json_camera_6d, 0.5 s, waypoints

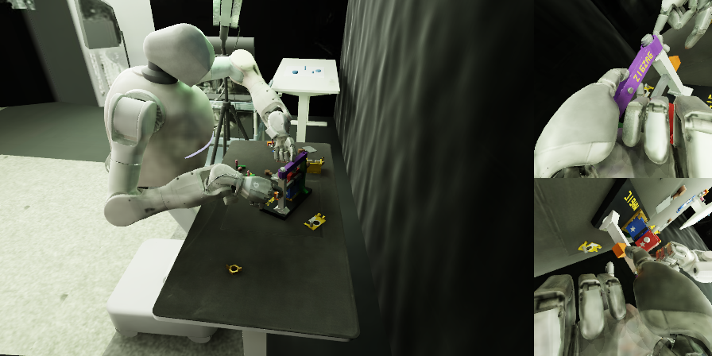R 18 64 1174, 40 39 83, -79 -31 52, 36, tips -54 -73 197, -51 -116 196, -28 -80 96, -7 -84 89, 10 -90 78. L 99 -54 1243, 2 55 -84, -2 84 55, 24, tips -43 77 194, -42 110 194, -25 77 97, -6 79 93, 13 85 83. Camera 816, 0 -85 -53
{"right": {"position": [0.018, 0.064, 1.174], "rotation": [-0.461, 0.867, -0.188, -0.794, -0.308, 0.524], "gripper": 0.036, "thumb": [-0.054, -0.073, 0.197], "index": [-0.051, -0.116, 0.196], "middle": [-0.028, -0.080, 0.096], "ring": [-0.007, -0.084, 0.089], "little": [0.010, -0.090, 0.078]}, "left": {"position": [0.099, -0.054, 1.243], "rotation": [-1.000, -0.010, -0.024, -0.021, 0.837, 0.546], "gripper": 0.024, "thumb": [-0.043, 0.077, 0.194], "index": [-0.042, 0.110, 0.194], "middle": [-0.025, 0.077, 0.097], "ring": [-0.006, 0.079, 0.093], "little": [0.013, 0.085, 0.083]}}

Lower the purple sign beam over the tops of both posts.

{"right": {"position": [0.018, 0.064, 1.174], "rotation": [-0.460, 0.868, -0.187, -0.794, -0.307, 0.524], "gripper": 0.037, "thumb": [-0.054, -0.073, 0.197], "index": [-0.051, -0.116, 0.196], "middle": [-0.028, -0.080, 0.096], "ring": [-0.007, -0.084, 0.089], "little": [0.010, -0.090, 0.078]}, "left": {"position": [0.099, -0.049, 1.246], "rotation": [-1.000, -0.009, -0.024, -0.020, 0.838, 0.545], "gripper": 0.000, "thumb": [-0.043, 0.077, 0.194], "index": [-0.042, 0.110, 0.194], "middle": [-0.026, 0.077, 0.097], "ring": [-0.006, 0.079, 0.093], "little": [0.013, 0.085, 0.083]}}
